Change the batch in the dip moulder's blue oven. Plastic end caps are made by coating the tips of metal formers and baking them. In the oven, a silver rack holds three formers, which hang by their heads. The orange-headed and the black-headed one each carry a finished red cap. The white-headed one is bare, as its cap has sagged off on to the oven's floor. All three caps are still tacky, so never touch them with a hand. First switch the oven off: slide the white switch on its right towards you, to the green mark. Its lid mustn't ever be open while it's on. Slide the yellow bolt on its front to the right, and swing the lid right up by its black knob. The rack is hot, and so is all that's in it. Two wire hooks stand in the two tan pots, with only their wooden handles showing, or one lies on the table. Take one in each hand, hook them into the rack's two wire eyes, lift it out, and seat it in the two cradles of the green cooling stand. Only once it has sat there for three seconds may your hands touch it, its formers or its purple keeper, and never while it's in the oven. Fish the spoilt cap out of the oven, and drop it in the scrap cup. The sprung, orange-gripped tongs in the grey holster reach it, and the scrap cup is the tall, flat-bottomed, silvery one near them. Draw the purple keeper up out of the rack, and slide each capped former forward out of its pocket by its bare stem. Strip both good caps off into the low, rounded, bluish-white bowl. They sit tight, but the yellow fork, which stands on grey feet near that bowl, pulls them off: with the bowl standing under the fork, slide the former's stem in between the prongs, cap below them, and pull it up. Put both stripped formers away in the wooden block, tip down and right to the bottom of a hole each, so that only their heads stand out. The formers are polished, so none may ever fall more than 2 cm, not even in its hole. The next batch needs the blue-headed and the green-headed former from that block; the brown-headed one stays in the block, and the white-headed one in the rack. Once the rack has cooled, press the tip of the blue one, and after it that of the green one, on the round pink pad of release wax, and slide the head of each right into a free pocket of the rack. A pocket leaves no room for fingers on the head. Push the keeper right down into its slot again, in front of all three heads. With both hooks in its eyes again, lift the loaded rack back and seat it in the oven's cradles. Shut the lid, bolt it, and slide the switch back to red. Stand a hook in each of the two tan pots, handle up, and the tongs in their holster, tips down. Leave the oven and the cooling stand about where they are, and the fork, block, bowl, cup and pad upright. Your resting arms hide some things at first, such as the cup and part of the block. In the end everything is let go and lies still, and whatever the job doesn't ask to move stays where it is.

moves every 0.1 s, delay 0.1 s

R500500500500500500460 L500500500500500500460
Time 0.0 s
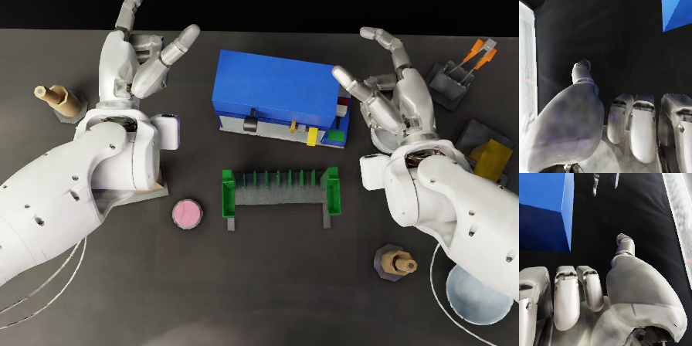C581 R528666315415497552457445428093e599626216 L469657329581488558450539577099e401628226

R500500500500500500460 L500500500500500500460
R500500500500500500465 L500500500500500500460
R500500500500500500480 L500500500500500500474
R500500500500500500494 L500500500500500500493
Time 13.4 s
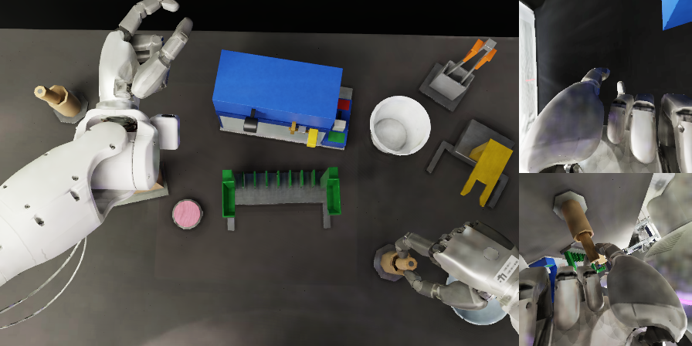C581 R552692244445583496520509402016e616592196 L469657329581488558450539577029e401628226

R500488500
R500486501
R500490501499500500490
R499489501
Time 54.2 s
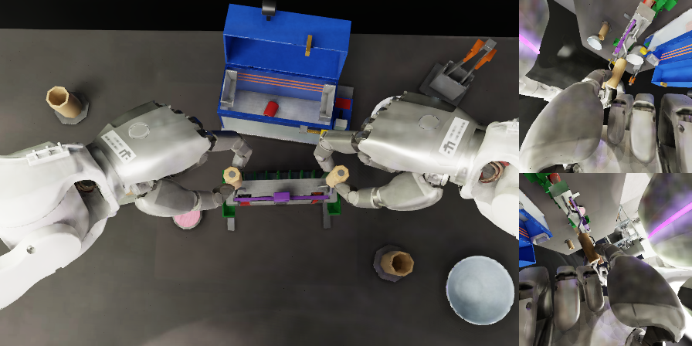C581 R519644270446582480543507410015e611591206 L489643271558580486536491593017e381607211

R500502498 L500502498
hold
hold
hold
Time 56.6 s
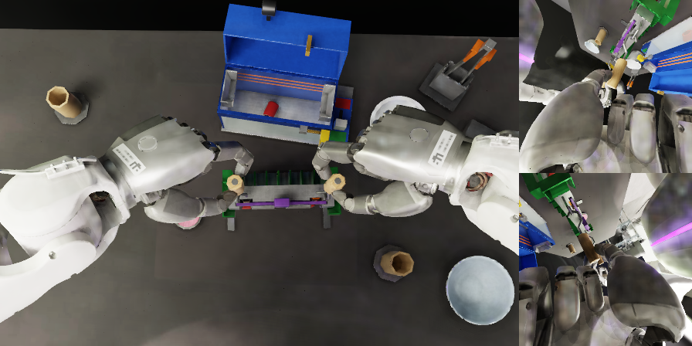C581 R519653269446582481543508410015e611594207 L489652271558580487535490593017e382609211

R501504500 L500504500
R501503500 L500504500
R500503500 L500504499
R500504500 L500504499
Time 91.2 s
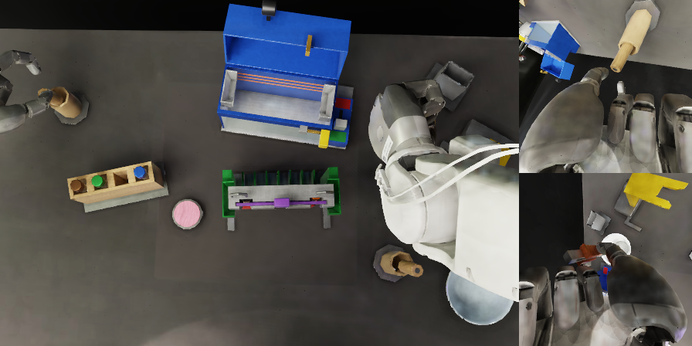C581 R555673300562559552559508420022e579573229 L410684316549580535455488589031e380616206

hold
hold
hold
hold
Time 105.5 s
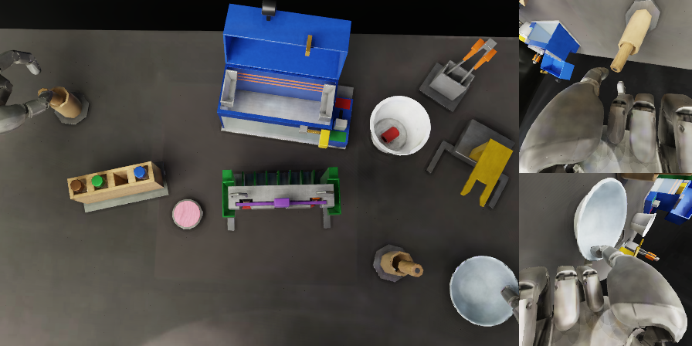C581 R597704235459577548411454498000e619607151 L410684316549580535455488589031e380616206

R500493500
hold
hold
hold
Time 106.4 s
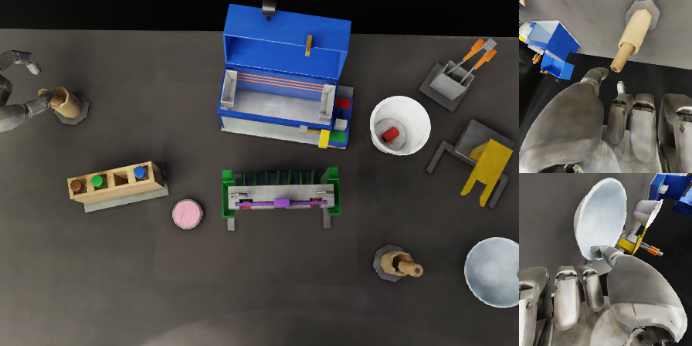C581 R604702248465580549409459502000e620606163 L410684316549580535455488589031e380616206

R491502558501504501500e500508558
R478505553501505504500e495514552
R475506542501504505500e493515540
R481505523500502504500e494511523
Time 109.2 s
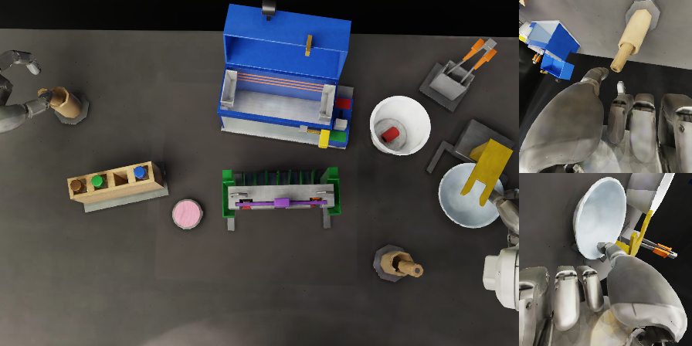C581 R597706272465577552412454508022e618611188 L410684316549580535455488589031e380616206

R504493499
R504490499
R503494500
hold
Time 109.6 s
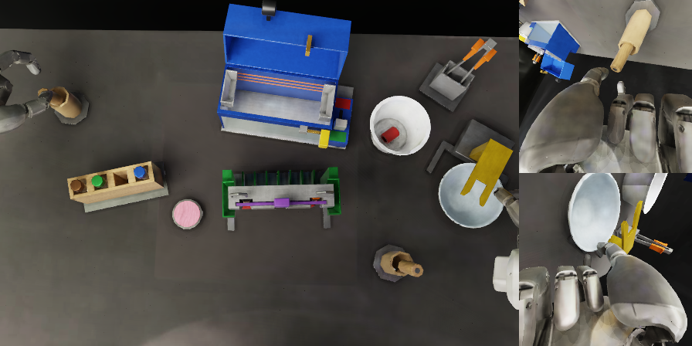C581 R598703272465577552412454508022e619610186 L410684316549580535455488589031e380616206

hold
hold
L516500500499505501500e502500505
L556499497498518504500e508498516
L598496489497533509500e516494529
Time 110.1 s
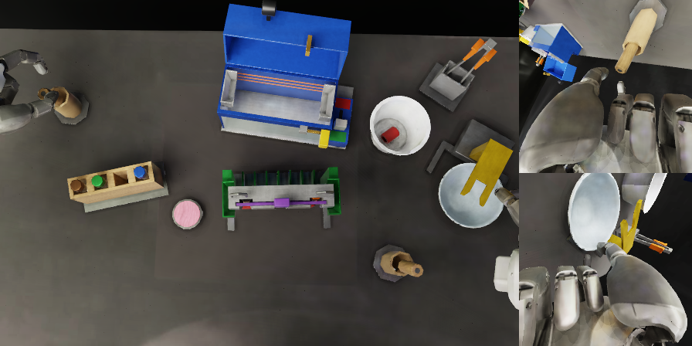C581 R598703272464577552412454508022e619610186 L421684315551582528467489594031e383614211

L618492476497542515500e523488537
L613490463499546522500e528479540
L589490458501545528500e530471538
L559492461504539529500e529468531
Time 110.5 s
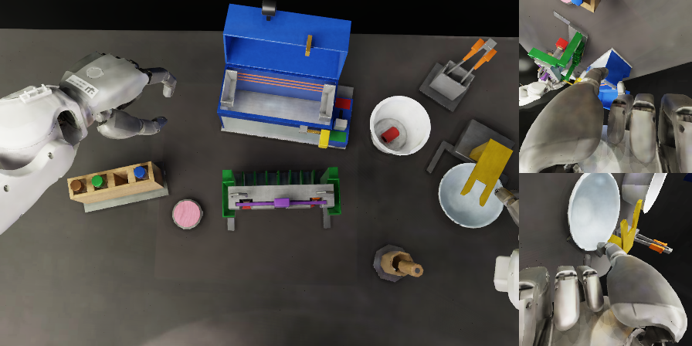C581 R598703272464577552412454508022e619610186 L468681301528596496536493593031e392607224

L533495471505529525500e524471521
L514497484504516516500e515481512
L504498495502506506500e505493504
hold
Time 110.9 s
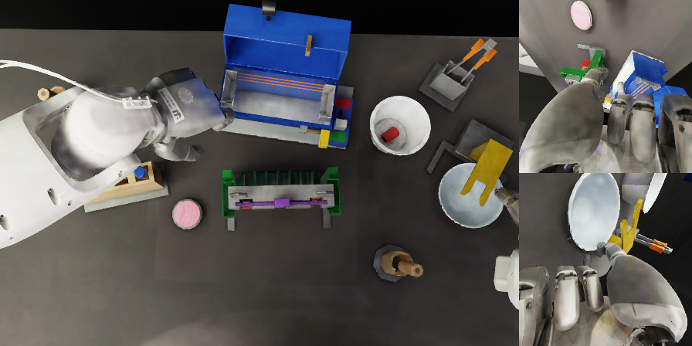C581 R598703272464577552412454508022e619610186 L477679292502600497561501579031e400598232

hold
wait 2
L507498499503503501500e504496503
L527493495513512505500e515484509
L548486488524523509500e530469515
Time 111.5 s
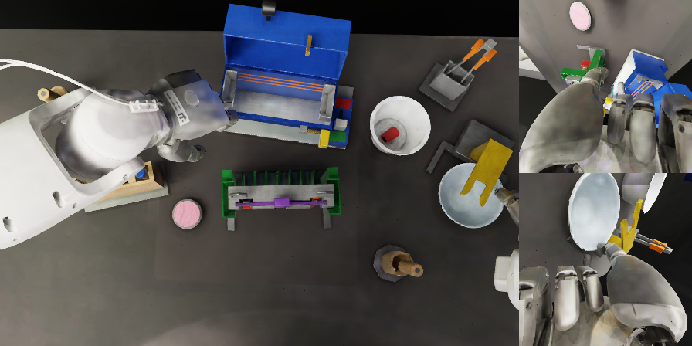C581 R598703272464577552412454508022e619610186 L482678291498600506568497573031e405593233

L557481477531531510500e542456515
L552480466532536509500e548447508
L538484458528536508500e550445500
L521490456522532507500e547450492
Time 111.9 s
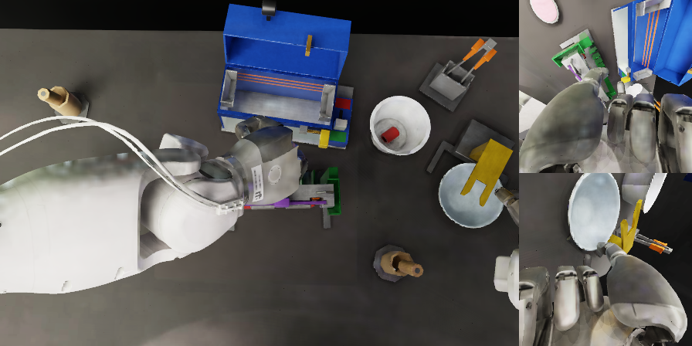C581 R598703272464577552412454508022e619610186 L503671277500586552596485525031e421575237

L506495463515525506500e538460488
L499498478508514504500e524476490
L499499492502505502500e509491496
hold
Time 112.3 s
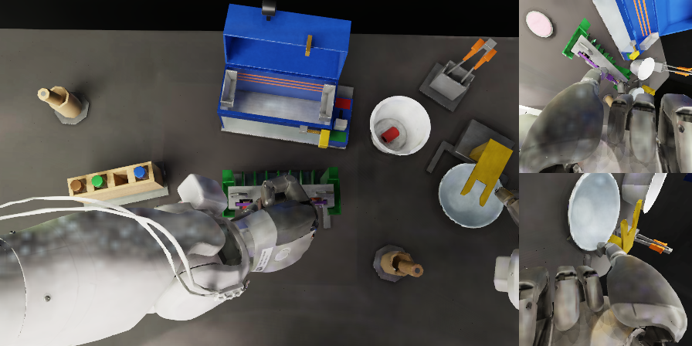C581 R598703272464577552412454508022e619610186 L504670267509578562599490499031e433563234

hold
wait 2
L500504500
L500509500
L500511499
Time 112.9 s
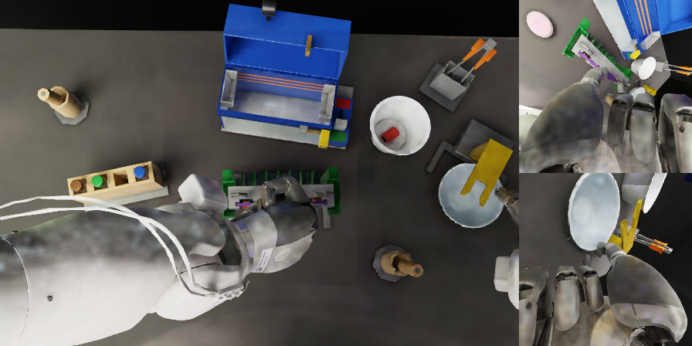C581 R598703272464577552412454508022e619610186 L505671267509578562599490499031e434564234

L500511500
L500509500
L500507500
L500505500e496508504
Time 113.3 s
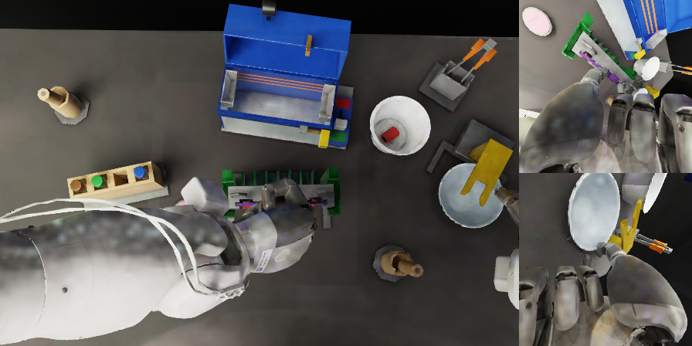C581 R598703272464577552412454508022e619610186 L505675267509578562599490499031e435567236

L500504500e495507503
L500503501
L500502500
L500501500501500500468
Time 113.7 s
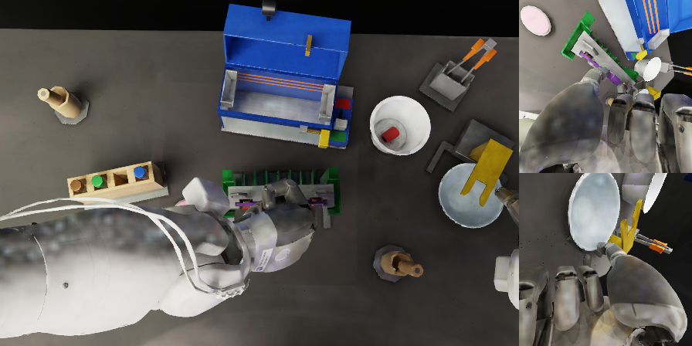C581 R598703272464577552412454508022e619610186 L505676267509578562599490499031e434568237

L500501500501500500468
L499501500500500500482
L499501500500500500482
L500501499500500500482
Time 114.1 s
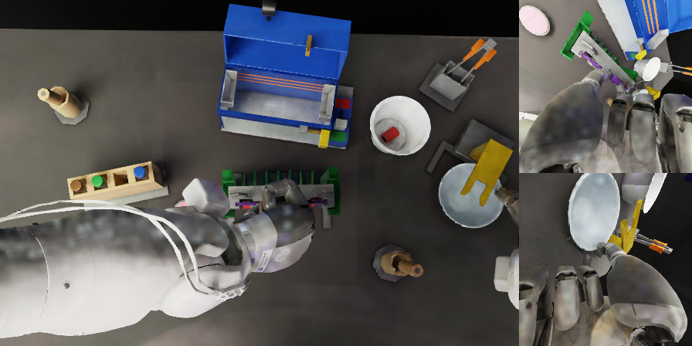C581 R598703272464577552412454508022e619610186 L505676267509577563599489499020e434568237

L500494499
L499488500
L500486501
L501486500
L501486500
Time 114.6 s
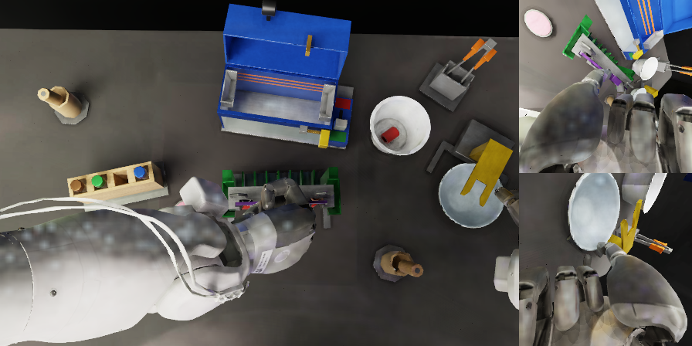C581 R598703272464577552412454508022e619610186 L504671266509578563599490499020e432565235

L500489501
L500495501
hold
hold
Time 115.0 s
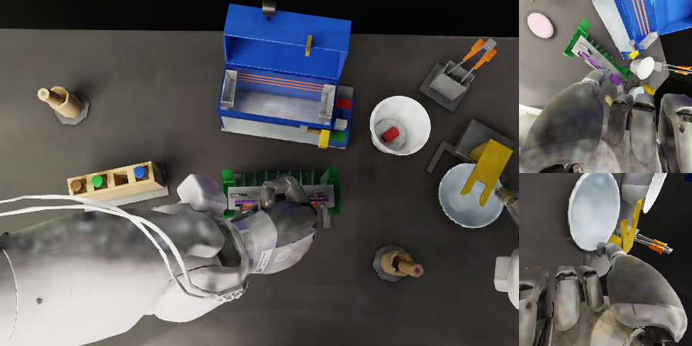C581 R598703272464577552412454508022e619610186 L504669267509578563599490499020e429563233

hold
L496501494494499498490e491501499
L487503479481496494490e472506497
L484500469473494490490e459510494
L491496475479496491490e467509494
L497498491492498496490e486505497
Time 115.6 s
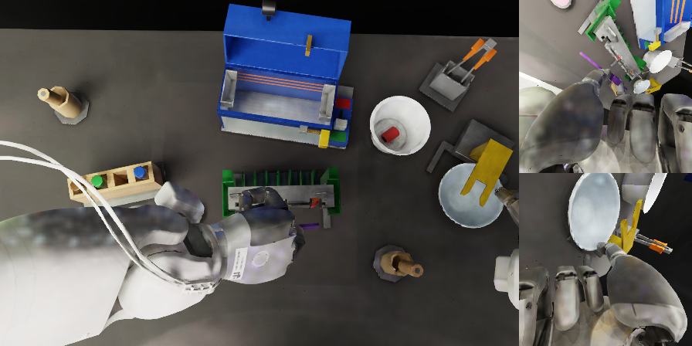C581 R598703272464577552412454508022e619610186 L500669256516592537597479510020e420565232

hold
hold
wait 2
L498503499497498499490e497504501
L492513497488494497490e489515504
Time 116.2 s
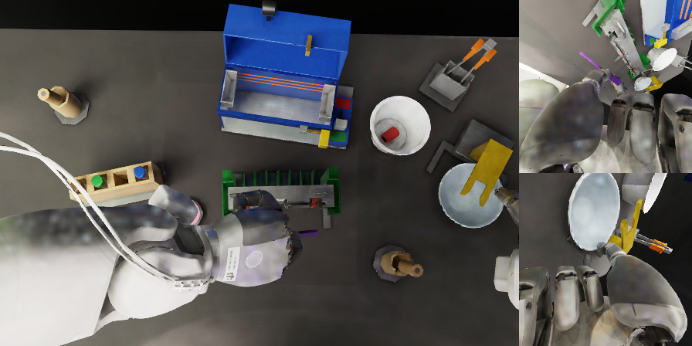C581 R598703272464577552412454508022e619610186 L499669256516593534597478512020e415569232

L485525493478489494490e479530506
L478535489471484490490e471542504
L471541486467480487490e466550499
L464545484466477486490e463554491
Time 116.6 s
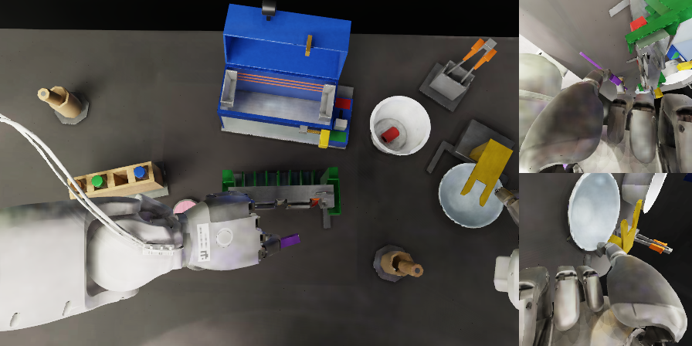C581 R598703272464577552412454508022e619610186 L490683251527596499587476544020e405584231

L457546482467475485490e463553482
L451545480472474486490e465547475
L447543479478474489490e470539471
L448537479483477492490e475529471
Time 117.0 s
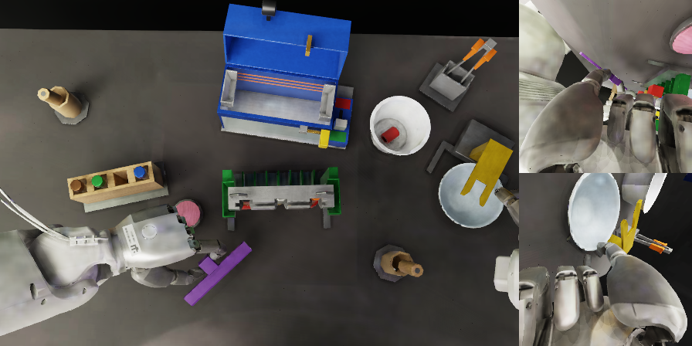C581 R598703272464577552412454508022e619610186 L469703243552582475557488581020e391603223

L457528481488483495490e482520476
L473516487494490498490e490510485
L490505495498496499490e496503494
hold
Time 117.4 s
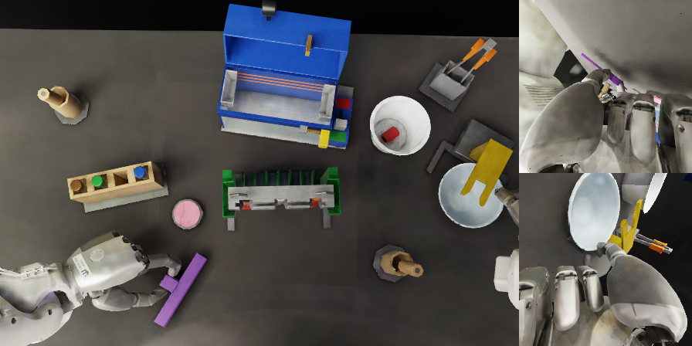C581 R598703272464577552412454508022e619610186 L457711238560576476542495591020e385610216

hold
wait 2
L500503500
L500505500500499498490
L501506499499499497490
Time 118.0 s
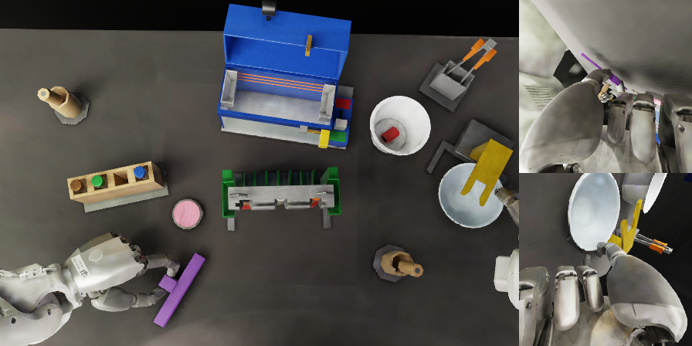C581 R598703272464577552412454508022e619610186 L457712238562575476541495591020e385611215

L500507499498499497490e497513492
L500505499e495512490
L499505498499499498490
L500503499
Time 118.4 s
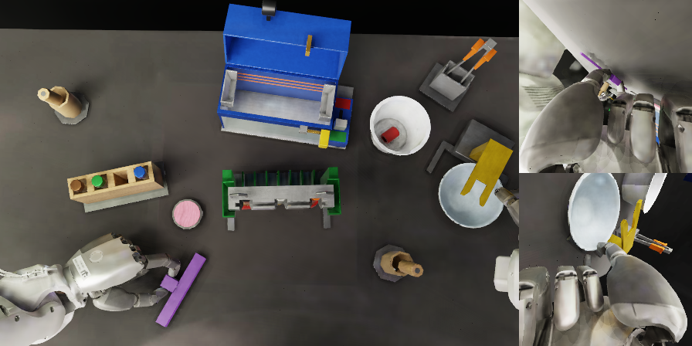C581 R598703272464577552412454508022e619610186 L457714238565572476540495592020e384615213

hold
L501501500500500500514
L501500500500500500514e497503494
L500500500500500500512e497503494
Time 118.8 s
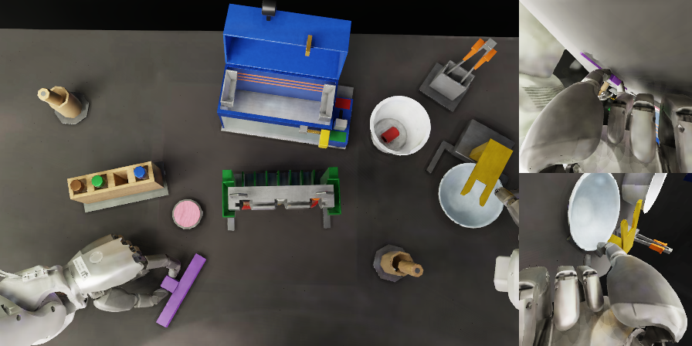C581 R598703272464577552412454508022e619610186 L457714238565572476540494592028e384616213

hold
hold
hold
hold
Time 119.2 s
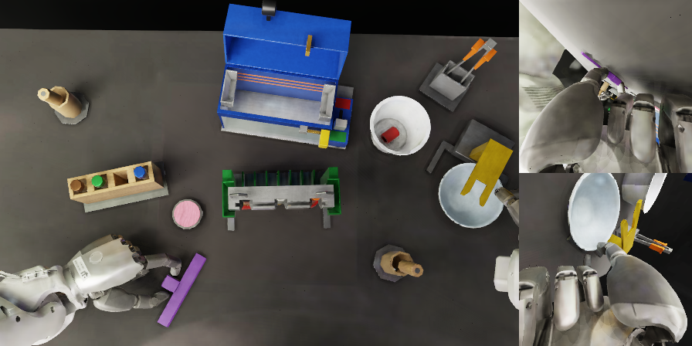C581 R598703272464577552412454508022e619610186 L457714238565572476539495592030e384616212

L500494500
L500488500
L499489500
L499489500
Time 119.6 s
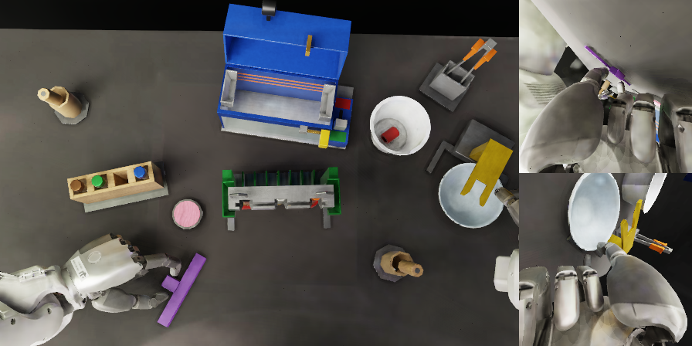C581 R598703272464577552412454508022e619610186 L457711237565572476540495592030e382614210

L500487501
L500491501e494498489
L499498500e496501492
L499501500
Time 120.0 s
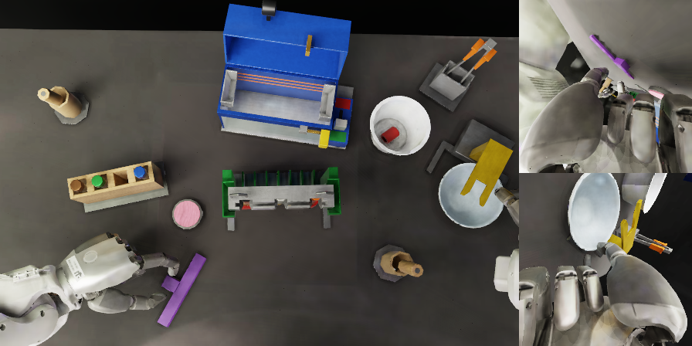C581 R598703272464577552412454508022e619610186 L457707237565572476539495592030e380612207

hold
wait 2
L504494508500499500500e500498501
L513479531501495499500e500494503
L524457558502491499500e501488505
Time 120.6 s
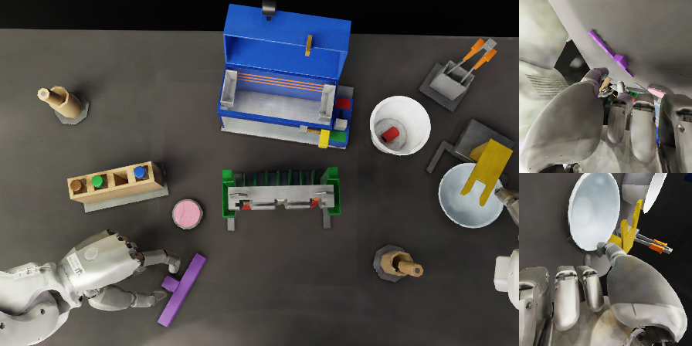C581 R598703272464577552412454508022e619610186 L459703244566572479536494593030e380610207

L533434571503490499500e501482506
L539414571504490499500e501477506
L540400559504492501500e502474505
L538393539504495502500e501472502
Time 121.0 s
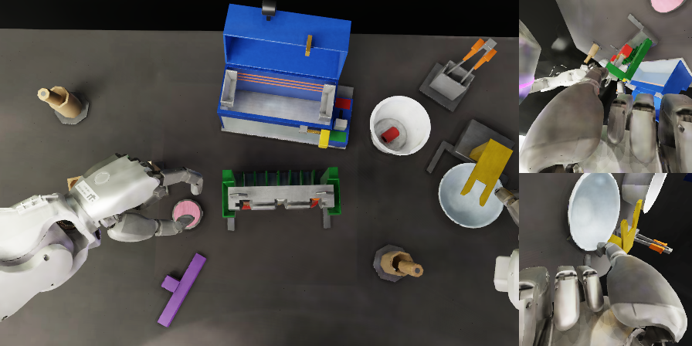C581 R598703272464577552412454508022e619610186 L475667273569572492522490597030e380602209

L533396519505497504500e501472499
L525408501506499507500e501475497
L518425490507501508500e500479495
L511447487506501507500e500484495
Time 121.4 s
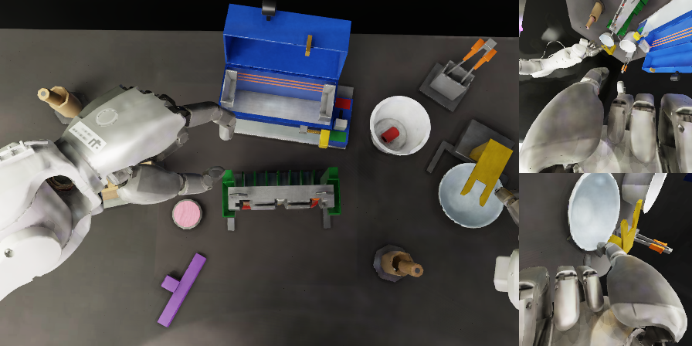C581 R598703272464577552412454508022e619610186 L487627276562579499521484596030e381592209

L506470490504500505500e500490497
L502489496e500496499
hold
hold
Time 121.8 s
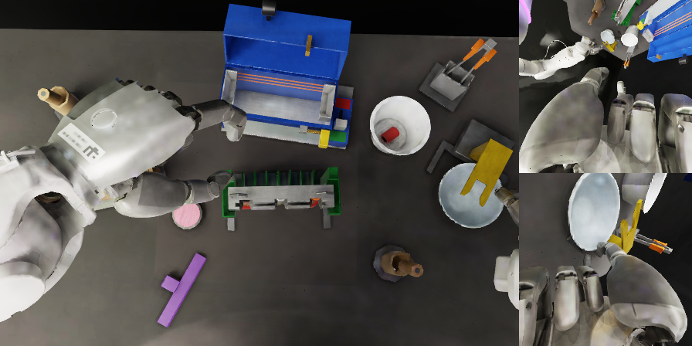C581 R598703272464577552412454508022e620609185 L488620273558581502522482596030e381588208

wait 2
R498496496500502504500e501498494
R493486488499504514500e505493478
R488470482499505523500e506486460
R486452480502505528500e504479451
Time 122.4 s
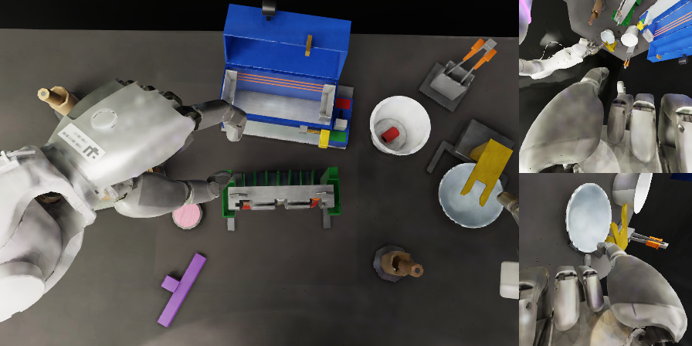C581 R595696267452569554424437513022e620606176 L488620273558581502522482596030e381588208

R486442481505503527500e500474450
R488444486506501520500e496476459
R492462492504500511500e496484475
R498485497501500504500e498493491
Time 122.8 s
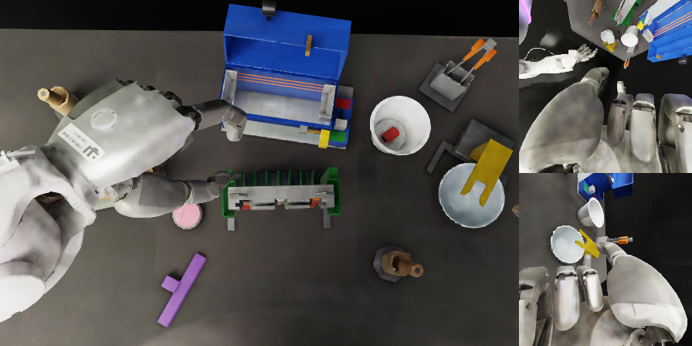C581 R589674261435548559447416509022e621598161 L488620273558581502522482596030e381588208

R500498499
hold
hold
hold
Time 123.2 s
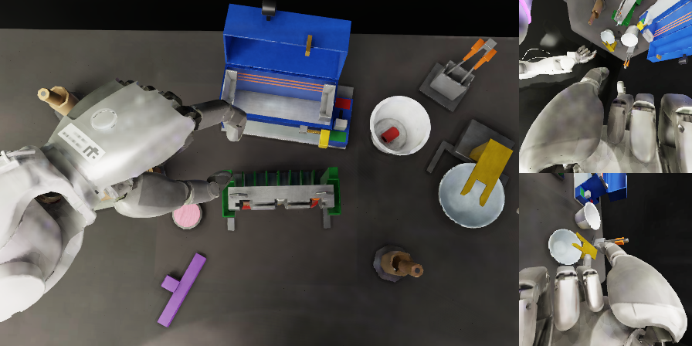C581 R589674261434547559448415510022e621598161 L488620273558581502522482596030e381588208

R487501501501498504500e501502505
R451504505502492512500e503508517
R410503505504487523500e504518533
R384497499504487533500e502528541
R378488491501490540500e497536543
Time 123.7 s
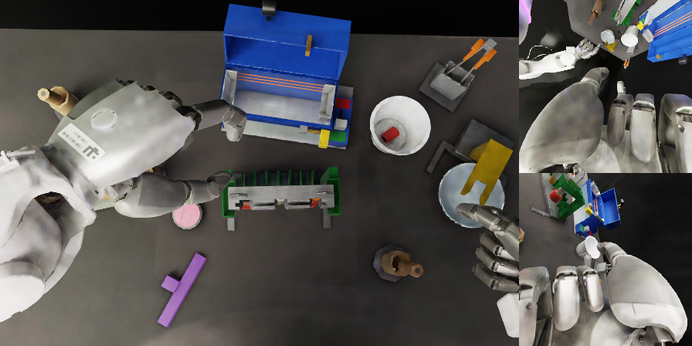C581 R554674262415518549478402499022e621605171 L488620273558581502522482596030e381588208

R387479484499494541500e492542539
R408475482497499538500e489542531
R435477485495502531500e488535522
R464485491496502518500e491522511
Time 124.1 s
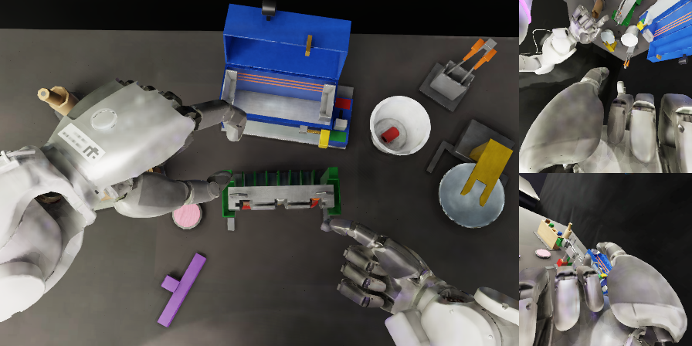C581 R514664255417471547534406503022e618619184 L488620273558581502522482596030e381588208

R488494497498501506500e497508503
R498499500
hold
hold
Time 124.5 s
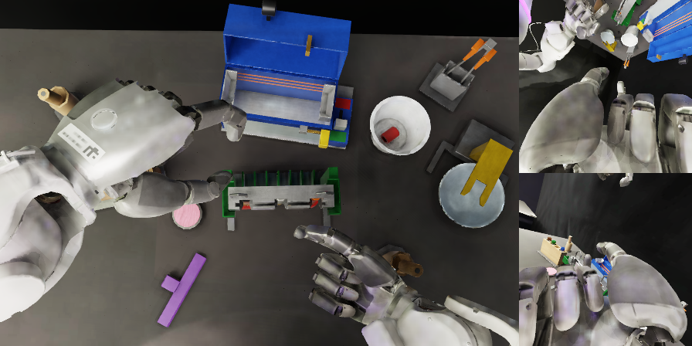C581 R511663255419467548539408504022e615625186 L488620273558581502522482596030e381588208

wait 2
R497504500497499503500e498505501
R488515501489499509500e492518505
R477527502480499517500e484534508
R469533503473499525500e475547505
R465534503469502531500e467554497
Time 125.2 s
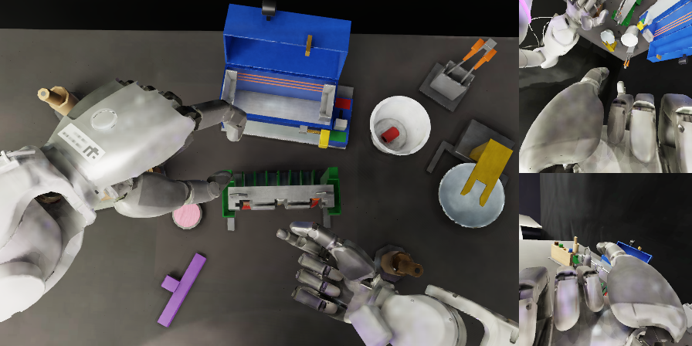C581 R503673256427463557560426530022e608637187 L488620273558581502522482596030e381588208

R467533504468506535500e460556488
R474530504470509536500e457551479
R483528504474511533500e459541475
R492524503480511526500e466529477
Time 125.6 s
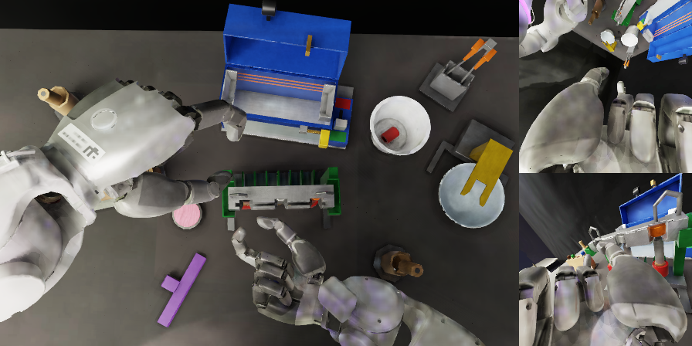C581 R492687258456465582590484541022e594657181 L488620273558581502522482596030e381588208

R497514501489508516500e479516485
R499505500496503506500e492506494
hold
hold
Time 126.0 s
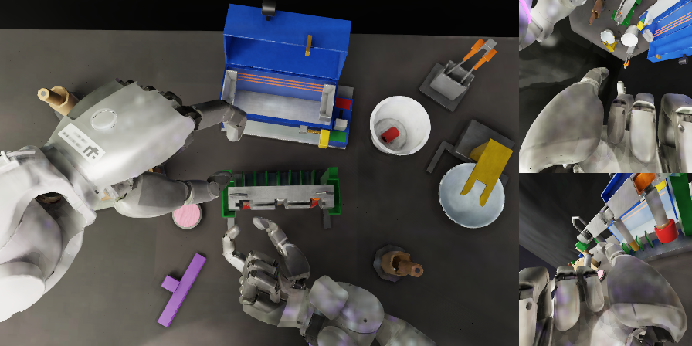C581 R491691259466468589593501536022e586663176 L488620273558581502522482596030e381588208

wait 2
R499500505500503500500
R499500509500505500500
R500499509501506500500
R501499508501506500500
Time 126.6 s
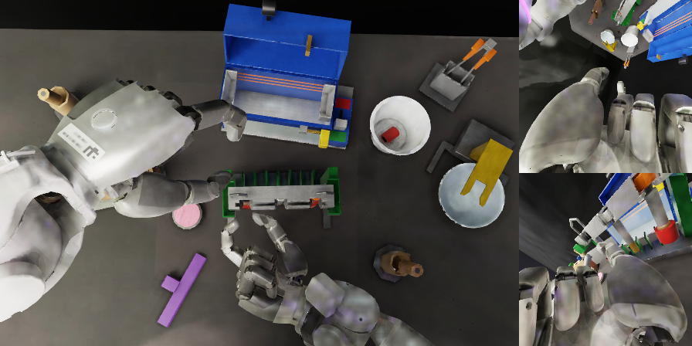C581 R491691262472468590596501530022e584664176 L488620273558581502522482596030e381588208

R500500507500504500500
R500500505
R500500505500503500500
R500500506500504500500
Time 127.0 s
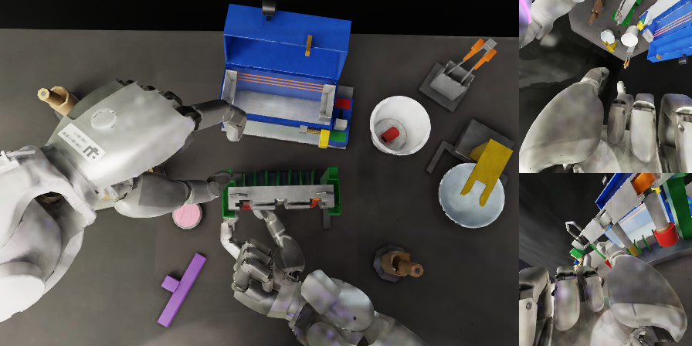C581 R491691264477468592597501525022e582665176 L488620273558581502522482596030e381588208

R500500505500503500500
R500500505500503499500
R500500505500503499500
R500499504501503500500
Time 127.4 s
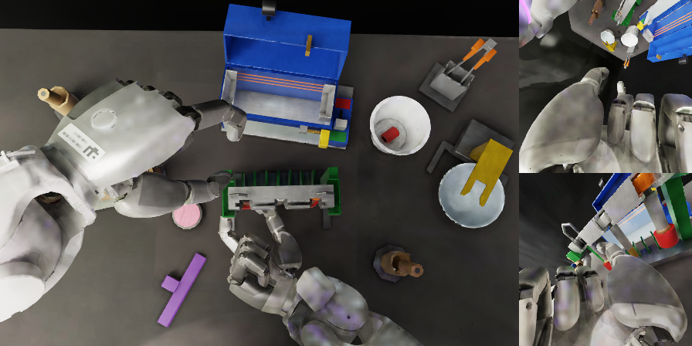C581 R491691266481468593598500520022e580666176 L488620273558581502522482596030e381588208

R501499504
R501500503500502500500
R500500503
R500500503500502500500
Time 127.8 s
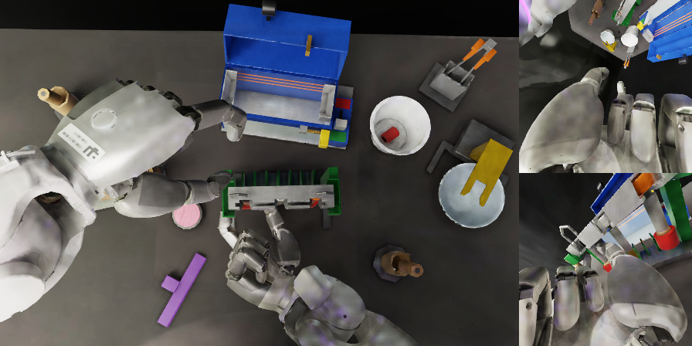C581 R491691267484468593598501518022e579667177 L488620273558581502522482596030e381588208

R500500504500503500500
R500500504
R500500504500502500500
R500500504500503500500
